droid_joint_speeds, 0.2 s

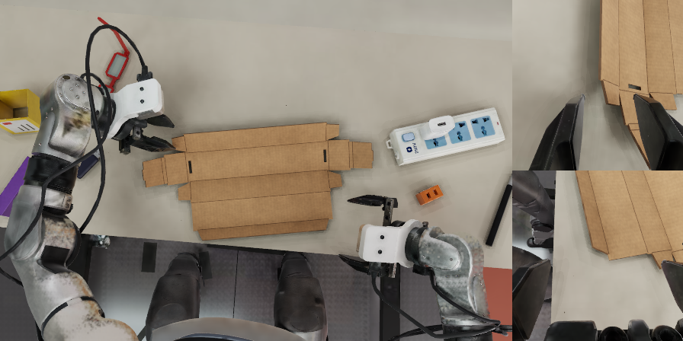R joints -2 -56 3 -11 12 -5 72, 216 -147 47, 15 72 -67, 97 2 24, 82. L joints -54 52 -33 36 -16 22 -86, 320 153 63, 1 -68 -73, -95 -24 21, 36. Camera 132 -12 852, 19 3 -98, 14 -99 0

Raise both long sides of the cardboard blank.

[0.00, -0.06, 0.05, 0.01, 0.04, -0.02, -0.06, 0.00, -0.12, 0.12, -0.41, 0.09, -0.39, -0.10, 0.13, 0.56]
